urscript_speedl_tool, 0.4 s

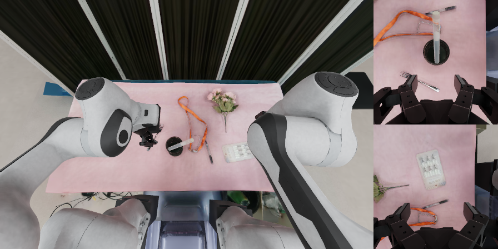R 270 539 168, 0 100 -1, -8 -1 -100, 85. L -123 584 201, 25 97 2, 1 2 -100, 60. Camera 849, 1 92 39, 100 -1 0

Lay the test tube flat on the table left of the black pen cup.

speedl(in_tool([0.000, 0.000, 0.000, 0.00, 0.00, 0.00]), a=5) # right
rq_move(0) # right
speedl(in_tool([0.105, 0.010, 0.101, 0.01, 0.29, -0.07]), a=5) # left
rq_move(75) # left
